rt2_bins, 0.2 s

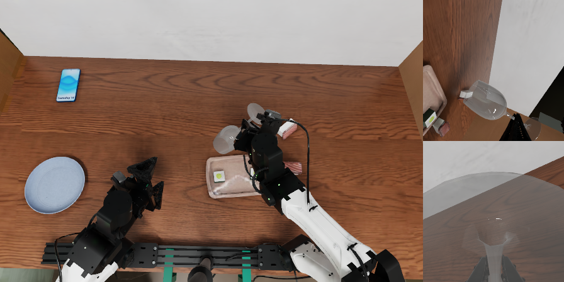R 356 -103 236, 92 19 -34, 0 -88 -47, 7. L 210 145 205, 84 -38 -38, 44 8 90, 95. Camera 1 0 919, 40 0 -92, 2 -100 1

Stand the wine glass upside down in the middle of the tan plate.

0 110 129 122 101 119 133 255 122 150 122 130 140 152 2
